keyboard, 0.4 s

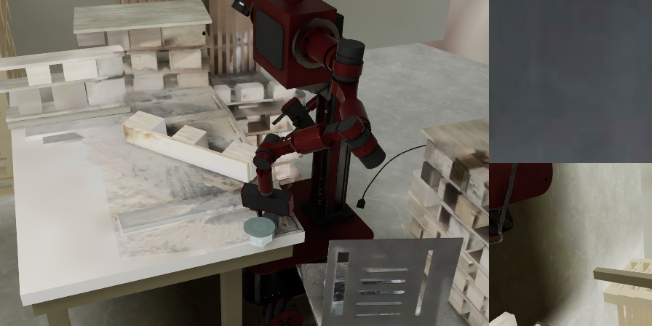R 167 1378 2440, -78 52 -36, -56 -83 -1, 91. L 84 1239 1590, 10 96 25, 93 -1 -36, 58. Camera 1270, 0 54 84, 100 0 0

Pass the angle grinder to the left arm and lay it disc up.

L> f6 s1 z34
